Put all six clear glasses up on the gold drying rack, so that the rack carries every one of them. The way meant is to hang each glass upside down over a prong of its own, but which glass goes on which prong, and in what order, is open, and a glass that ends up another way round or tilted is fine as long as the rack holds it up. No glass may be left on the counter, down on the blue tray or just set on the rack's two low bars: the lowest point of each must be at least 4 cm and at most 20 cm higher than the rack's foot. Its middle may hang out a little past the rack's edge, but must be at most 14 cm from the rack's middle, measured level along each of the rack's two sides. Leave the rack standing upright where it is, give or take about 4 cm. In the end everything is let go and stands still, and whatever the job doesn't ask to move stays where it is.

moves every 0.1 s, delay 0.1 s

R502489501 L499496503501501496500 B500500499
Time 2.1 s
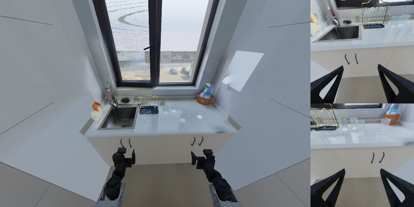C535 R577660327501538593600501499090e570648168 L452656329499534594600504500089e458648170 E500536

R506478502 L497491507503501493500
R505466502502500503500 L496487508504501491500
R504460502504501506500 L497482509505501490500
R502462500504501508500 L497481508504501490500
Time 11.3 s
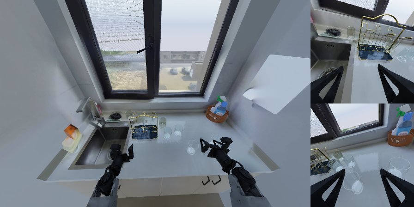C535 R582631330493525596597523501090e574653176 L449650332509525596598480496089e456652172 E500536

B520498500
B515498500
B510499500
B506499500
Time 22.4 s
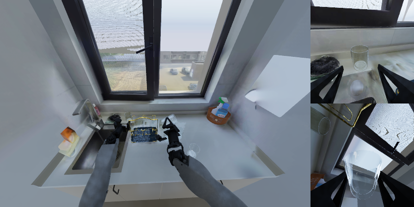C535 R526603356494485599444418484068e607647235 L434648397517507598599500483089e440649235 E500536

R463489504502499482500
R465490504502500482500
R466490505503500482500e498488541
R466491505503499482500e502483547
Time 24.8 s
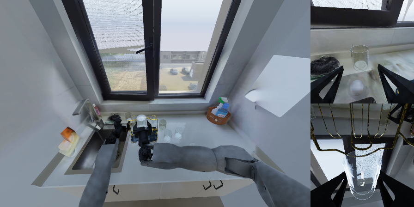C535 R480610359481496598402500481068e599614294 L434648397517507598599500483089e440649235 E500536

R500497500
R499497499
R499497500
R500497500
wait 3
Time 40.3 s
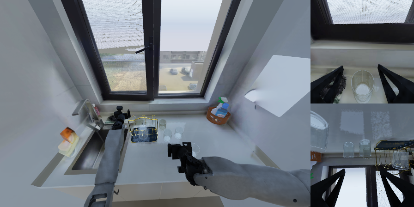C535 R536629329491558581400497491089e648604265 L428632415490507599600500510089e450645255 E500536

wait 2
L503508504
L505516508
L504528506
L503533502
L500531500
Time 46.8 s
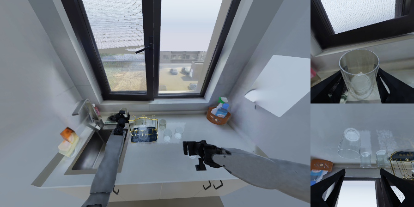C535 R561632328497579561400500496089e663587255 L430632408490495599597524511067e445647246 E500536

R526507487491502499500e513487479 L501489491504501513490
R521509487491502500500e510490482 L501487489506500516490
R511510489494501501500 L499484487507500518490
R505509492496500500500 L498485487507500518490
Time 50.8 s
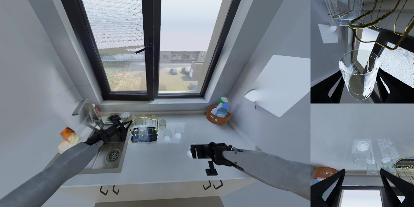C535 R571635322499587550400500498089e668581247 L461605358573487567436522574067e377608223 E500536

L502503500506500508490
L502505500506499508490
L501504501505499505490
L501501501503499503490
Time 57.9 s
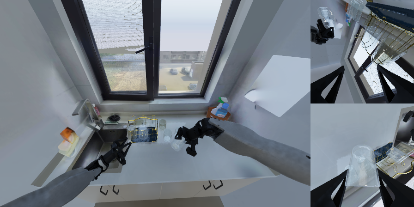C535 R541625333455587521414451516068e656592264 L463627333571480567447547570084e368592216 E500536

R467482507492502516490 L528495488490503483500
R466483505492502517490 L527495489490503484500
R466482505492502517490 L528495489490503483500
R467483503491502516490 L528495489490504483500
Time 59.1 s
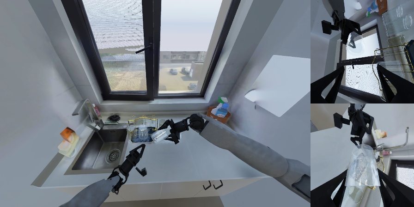C535 R512613335418557503449425542068e642606270 L488622323563464569493586551084e380612211 E500536

R492491501499500505490 L509499496497501494500
R495492501500500503490 L507498499498501495500
R498493502 L508497499498501496500
R498494501 L508497500498501496500
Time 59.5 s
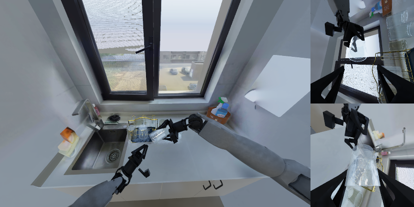C535 R510612335416554502452424544068e641607271 L491621322562462569501588548084e384617210 E500536

R498494501 L508497501498501496500
R498494501 L505498501
R499494502 L502499501
R499495502
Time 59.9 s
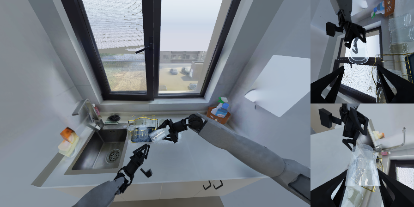C535 R510612335416554501452424544068e641607271 L493620322561461569505589546084e385619210 E500536

R500497502
hold
hold
hold
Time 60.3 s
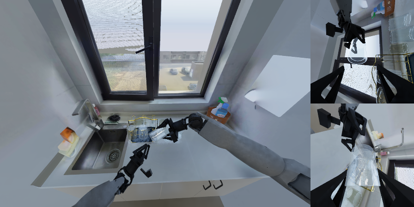C535 R510611335415553502453423544068e641607271 L493620322561461569505589546084e385619210 E500536

L503493500500501500506
L506487499501503499506
L512483507
L515486515
L516487517
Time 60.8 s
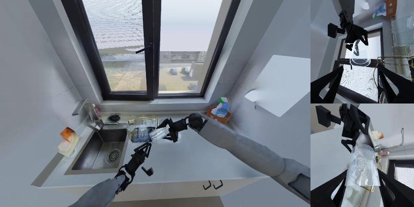C535 R510611335415553502453423544068e641607271 L496617322563460567507589546089e386619211 E500536

L510492510
L507495508
L507497508
L508496508
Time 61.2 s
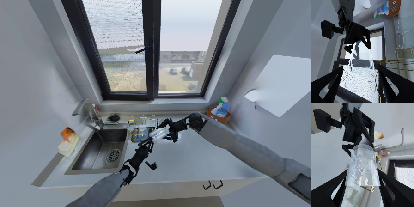C535 R510611335415553502453423544068e641607271 L501613328562459567508588546089e390624216 E500536

L507494507
L506496505
L505497505
L505498505
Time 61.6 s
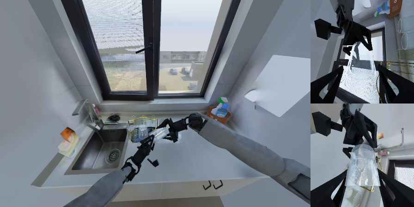C535 R510611335415553502453423544068e641607271 L503611330562459567508588546089e392625218 E500536

L505497505
L504498503
L502499502
hold
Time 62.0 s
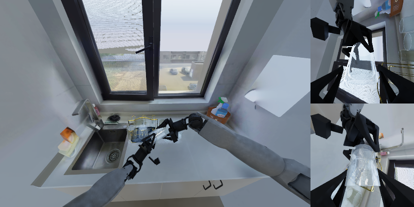C535 R510611335415553502453423544068e641607271 L505610332562459567508588546089e393627220 E500536

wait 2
L500501500500500501491
L500501500500500501491
L500501499500500500482
L500500499500500500482
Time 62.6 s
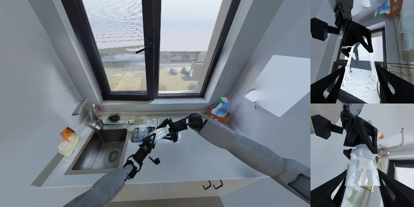C535 R510611335415553502453423544068e641607271 L505610332562459567508588546077e393627220 E500536

L500500500500500500482
L500500500500500500482
L500500500500500500491
L500500500500500500491
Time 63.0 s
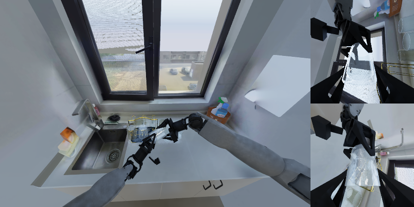C535 R510611335415553502453423544068e641607271 L505610332562460567507588546068e393627220 E500536

L500500500500500500491
hold
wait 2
R500500500500500500523
R500500500500500500523
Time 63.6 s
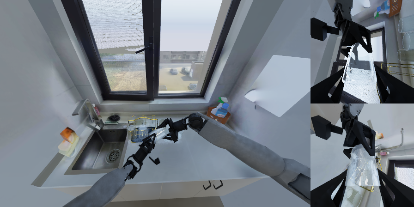C535 R510611335415553502453423544070e641607271 L505610332562460567507589546068e393627220 E500536

R500501499500500500517
R500502498 L499496499
R500503499 L499496499
R500502499 L500497499
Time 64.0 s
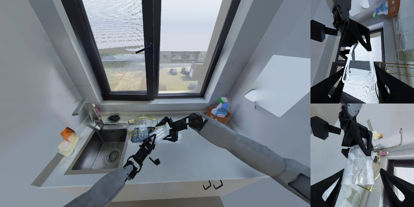C535 R510610336415552502454423544089e641607271 L505612332563461567507589545068e393627220 E500536

R500502499 L500499500
R510495499 L491502496
R520489499 L482505493
R531485500498501499500 L483505498496501503490
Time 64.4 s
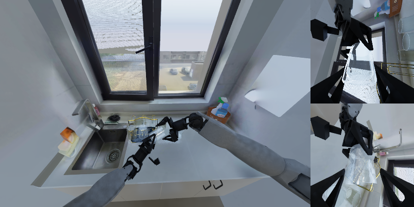C535 R511609335414552501454423544089e642606271 L503610331562459567508588547068e393626219 E500536

R537486502495503498500 L490508505491502505490
R531489501495503498500 L495501505492502504490
R530499505493505497500 L500492511492503505490
R532508509489506497500 L505491516489505508490
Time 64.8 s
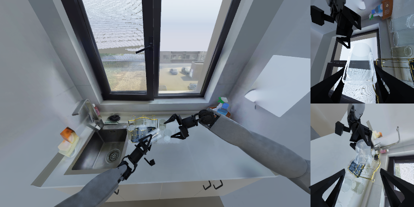C535 R523604336415553501454427550089e649600267 L500614332566471570504593536068e387621219 E500536

R525510509491505498500 L505489515492504506490
R526514513491506497500 L503485516493504506490
R527517514488507497500 L505490518490505508490
R523517513489506497500e501503495 L504489515493504506490
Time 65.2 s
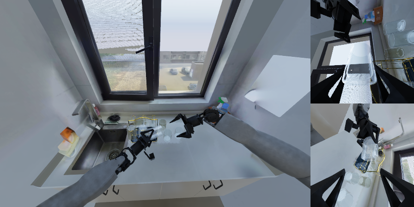C535 R532607339417556499456435562089e653597264 L502612338572488568496598521068e385617225 E500536

R523519514489506497500e499505496 L501485517494504506490
R522522515488506498500 L503489517491506509490
R517519513490505498500 L502489515493505508490
R518520514489506498500 L500485519495504507490
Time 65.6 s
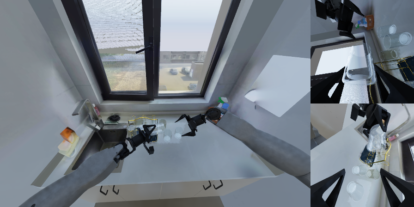C535 R542614346419559498460448575089e653598263 L503609344577505564487599509068e384614234 E500536

R520521516488506498500 L500490520492505509490
R516518515490505498500 L500491517494504508490
R517518517490505497500 L499486519495503508490
R518518518488506498500 L501490519493505510490
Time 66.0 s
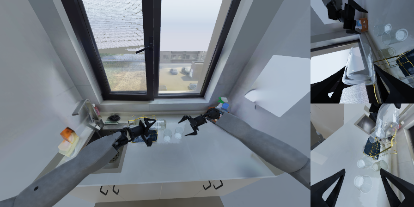C535 R550622351421561495464461585089e652599264 L503606350579521558475597500068e384611243 E500536

R515513518491506498500 L502489518495505508490
R517516518490506498500 L500485520496504508490
R518518520488506498500 L501489520493505510490
R514515519490505498500 L501489517495504508490
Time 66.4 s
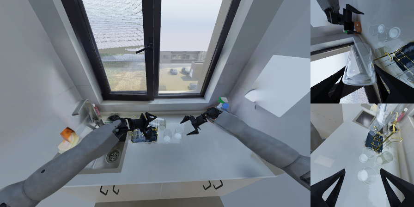C535 R556628357422563491470475592089e650599266 L503605356578538549461592492068e385608253 E500536

R515515519490505498500 L501484520497504508490
R517515521488506498500 L500489520495505511490
R514513520491506498500 L501490518496505509490
R509513516492504498500 L501485522497504510490
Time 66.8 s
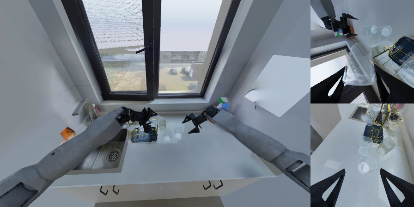C535 R563635365424564488477491597089e646600271 L503603362575553541447584488068e389604264 E500536

R506514514491503498500 L501489522495506513490e519489535
R502510512495503499500 L501488527495506516490e524486541
R499503505 L502485530496506515490
R498499500 L502486528496506516490
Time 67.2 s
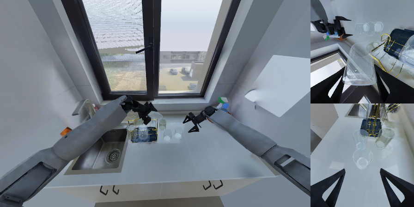C535 R565640370425564486481500598089e642601275 L502602370564570530430570486068e396600278 E500536

L501487528496506516490
L501488528497506516490
L501490528498505516490
L501493527499505517490
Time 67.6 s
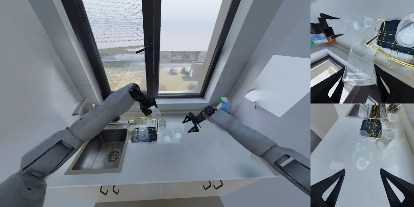C535 R565640369425564486481500598089e642601275 L501601378550584521416553488068e405592291 E500536

L501495526499505517490
L502498525499504517490
Re503494501 L502500523499504516490e520462525
Re504494502 L503499516500503511490e508463517
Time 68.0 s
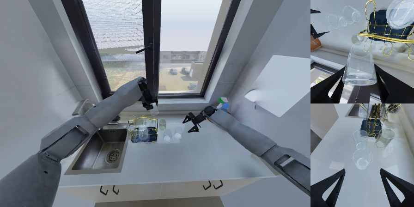C535 R565640369424564486481500598089e642601275 L500603389527595516404528492068e416583302 E500536

L499499513500502511490e505465514
R501498501 L494497514502501511490
L495498512502501509490
R499502498 L499503507500501508490e506479508
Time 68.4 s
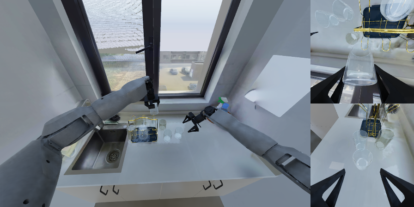C535 R565639370424564486481499598089e643600275 L500605393514598515401514495068e419573307 E500536

R500502499 L501504503499501505490e502475507
L499499504501501505490
L497492507503500505490
L497499505502500507490e503481505
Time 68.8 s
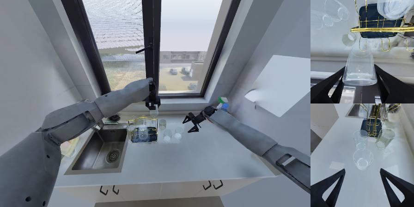C535 R565640369425564486481500598089e643600275 L501608393508599513400508498068e420568309 E500536

L499506501500500507490e504479505
L498499502500500504490
Re502495501 L499489505
Re502495501 L497491505
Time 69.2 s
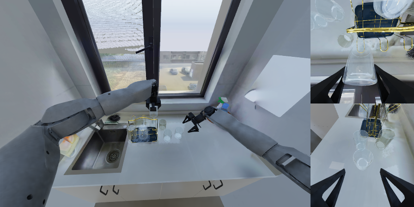C535 R565640369425564486481500598089e643600275 L501611393500599514400500499068e421563311 E500536

L496497503
R501498501 L497499502
L497499501
R499502499
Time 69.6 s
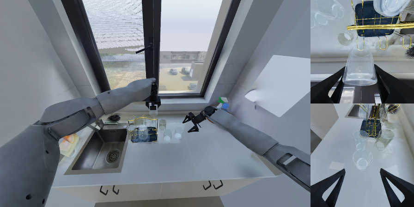C535 R565639370424564486481499598089e644599276 L500609394500599515400501498068e421562311 E500536

hold
hold
hold
hold
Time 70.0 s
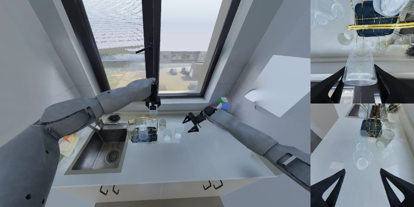C535 R565640369425564486481500598089e644599276 L500609394500599515400501498068e421562311 E500536

hold
R499503501 L501515497
R498506501 L502530495
R496508501499500500500 L502541492499500499490
R498506500 L501534491e496509497
R490510498 L499532491e495508496
